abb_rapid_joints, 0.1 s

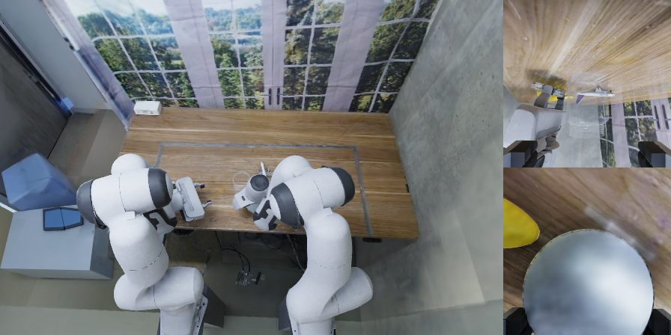R joints 19 27 3 -141 -40 181 -104, 433 -6 40, 20 12 -97, -51 86 0, 77. L joints 7 19 10 -150 -97 103 33, 418 201 116, 44 -86 -26, 89 45 0, 76. Camera -116 -43 1235, 52 3 -86, 4 -100 -2
T_ROB_R: MoveAbsJ [19.4,26.7,2.8,-140.8,-39.8,181.3,-104.1], vmax, fine, tool0;
T_ROB_R: g_MoveTo 76.9;
T_ROB_L: MoveAbsJ [7.2,18.8,10.3,-150.0,-97.4,103.4,32.8], vmax, fine, tool0;
T_ROB_L: g_MoveTo 75.9;

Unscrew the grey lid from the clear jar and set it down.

T_ROB_R: MoveAbsJ [28.5,29.2,-6.6,-140.9,-41.5,188.0,-100.7], vmax, fine, tool0;
T_ROB_R: g_MoveTo 61.9;
T_ROB_L: g_MoveTo 78.0;
